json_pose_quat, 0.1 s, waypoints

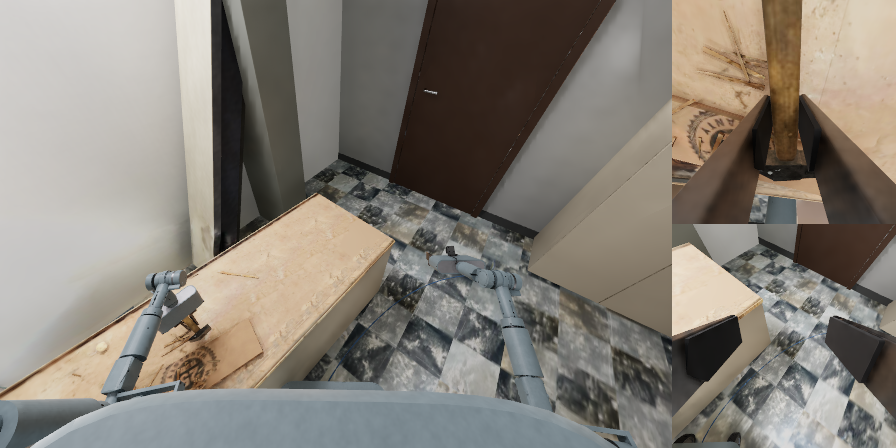R 635 -432 252, 74 -4 -67, -1 -100 5, 88. L 405 562 82, -5 4 -100, 82 -57 -6, 23. Base. Camera 72 0 1016, 69 0 -72, 1 -100 1
{"right": {"position": [0.635, -0.432, 0.252], "rotation": [0.023, 0.914, 0.007, 0.404], "gripper": 0.088}, "left": {"position": [0.405, 0.562, 0.082], "rotation": [0.029, -0.885, -0.464, 0.013], "gripper": 0.023}, "base": [0.000, 0.000, 0.000]}

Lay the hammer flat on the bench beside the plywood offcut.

{"right": {"position": [0.635, -0.433, 0.252]}, "left": {"position": [0.353, 0.681, 0.072], "rotation": [0.043, -0.621, -0.783, 0.002], "gripper": 0.010}}
